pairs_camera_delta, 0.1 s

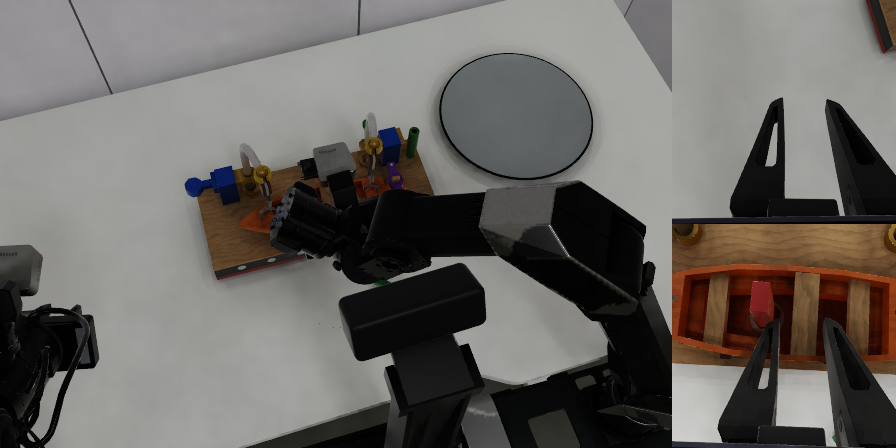R -4 -17 929, -21 -28 94, 95 -27 13, 28. L -286 92 757, -3 -31 95, 100 -4 2, 29. Camera 902, 0 -45 -89

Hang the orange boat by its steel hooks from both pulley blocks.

R: position x=+0 y=-4 z=+9 rotation rx=-0.4 ry=+0.5 rz=+0.4 grip=+1 | L: position x=+0 y=+0 z=+0 grip=+1
